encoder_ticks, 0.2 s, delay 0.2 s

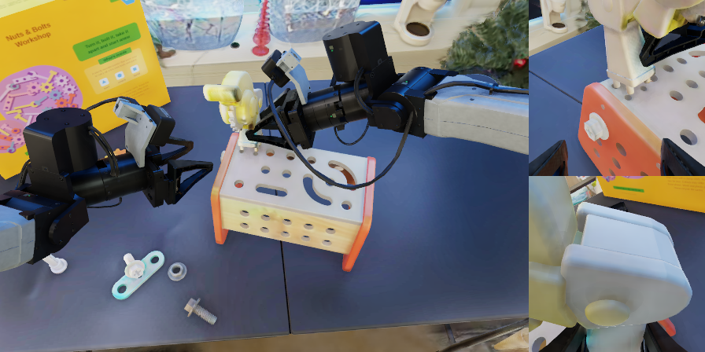R joints 38 121 98 -11 -36 -2, 399 30 194, 18 87 -45, 89 -34 -29, 36. L joints -23 92 49 20 37 6, 364 134 179, 43 -84 -32, -86 -49 15, 59. Camera 15 71 631, 55 -8 -83, -12 -99 1
2476,3422,3161,1922,1644,2026,36,1784,3095,2601,2274,2474,2116,59

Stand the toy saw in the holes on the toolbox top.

2476,3432,3174,1912,1641,2023,26,1784,3095,2601,2274,2474,2116,60
